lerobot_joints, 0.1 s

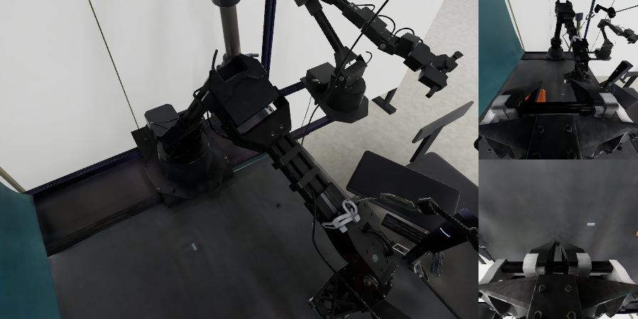R joints 14 33 -4 0 63 15, -120 -16 29, 2 -2 -100, 100 -1 2, 6. L joints -1 -55 69 -2 -15 1, -5 182 274, -2 -98 -21, -100 1 2, 66. Camera 123 11 689, -30 -52 -80, -86 51 0
{"right_j1.pos": 14.5, "right_j2.pos": 32.8, "right_j3.pos": -4.5, "right_j4.pos": 0.1, "right_j5.pos": 63.1, "right_j6.pos": 15.4, "right_grip.pos": 10, "left_j1.pos": -0.9, "left_j2.pos": -54.8, "left_j3.pos": 68.6, "left_j4.pos": -1.7, "left_j5.pos": -15.4, "left_j6.pos": 0.5, "left_grip.pos": 100}

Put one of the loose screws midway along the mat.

{"right_j1.pos": 14.3, "right_j2.pos": 34.2, "right_j3.pos": -4.2, "right_j4.pos": 0.4, "right_j5.pos": 59.7, "right_j6.pos": 14.6, "right_grip.pos": 0, "left_j1.pos": -0.9, "left_j2.pos": -54.8, "left_j3.pos": 68.6, "left_j4.pos": -1.7, "left_j5.pos": -15.4, "left_j6.pos": 0.5, "left_grip.pos": 100}
